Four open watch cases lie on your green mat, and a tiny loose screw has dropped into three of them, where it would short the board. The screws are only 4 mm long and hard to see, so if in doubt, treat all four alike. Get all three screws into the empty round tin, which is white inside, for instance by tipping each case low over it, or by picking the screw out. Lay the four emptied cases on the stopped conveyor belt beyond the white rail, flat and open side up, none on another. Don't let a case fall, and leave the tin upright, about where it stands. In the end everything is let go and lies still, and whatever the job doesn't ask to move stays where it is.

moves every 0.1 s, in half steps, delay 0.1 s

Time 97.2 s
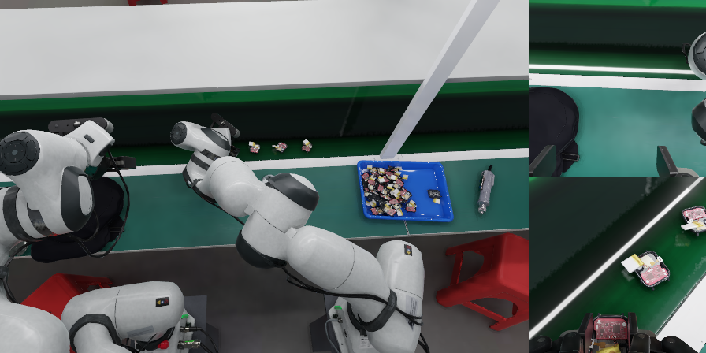C561 R468771432540581543574500433036e504667314 L400684358496588547600500509090e427639210

R493522531511502490490
R496518526507502493490
R501518522503504495490
R505518519
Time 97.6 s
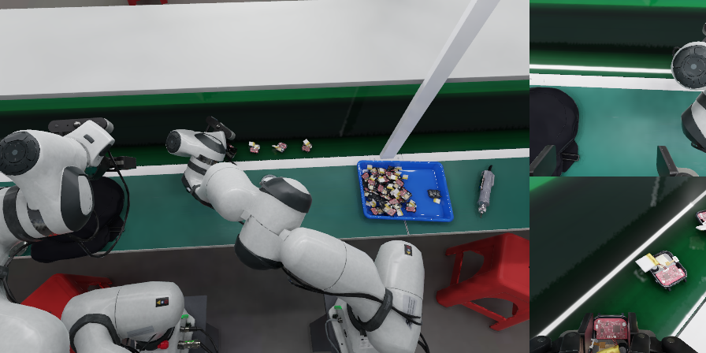C561 R466774435542577548575499434036e503672315 L400684358496588547600500509090e427639210

R506520518
R507522516
R506520513
R505516510
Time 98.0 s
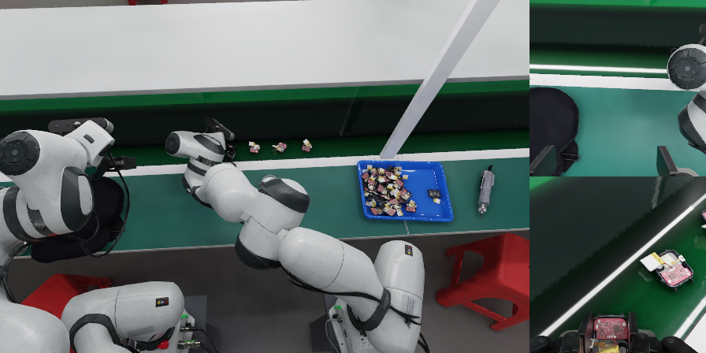C561 R466776436543576548575499434036e502675316 L400684358496588547600500509090e427639210

R506512509
R505508508
R506508509
R505508508
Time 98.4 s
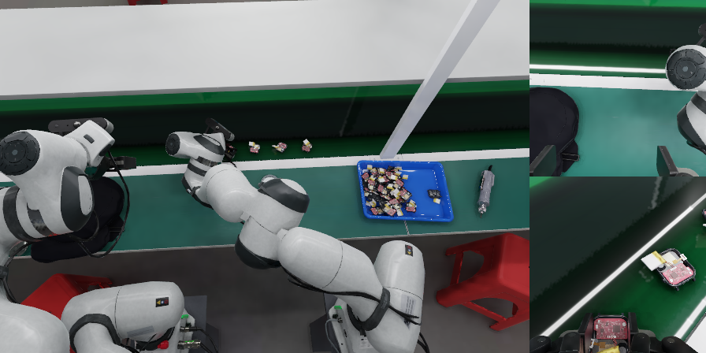C561 R466777436544576547574499433036e502676317 L400684358496588547600500509090e427639210

R505508508
R504508505
R503508502
R503508499
